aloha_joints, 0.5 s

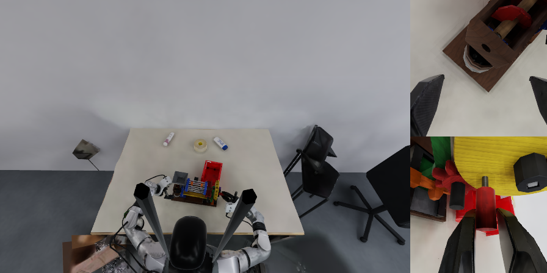R joints -39 -61 35 29 1 -50 16, 341 -139 103, 59 77 -24, 51 -13 85, 16. L joints -70 64 -48 24 -36 43 -60, 347 176 80, 24 -52 -82, -80 -58 13, 81. Camera -49 -47 1061, 65 3 -76, 6 -100 1
[-1.215, 1.123, -0.836, 0.414, -0.631, 0.758, -1.044, 0.98, -0.673, -1.058, 0.615, 0.509, 0.020, -0.881, 0.282, 0.20]

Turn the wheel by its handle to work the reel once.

[-1.215, 1.123, -0.836, 0.414, -0.631, 0.758, -1.044, 1.00, -0.585, -1.122, 0.582, 0.360, 0.016, -0.823, 0.245, 0.00]
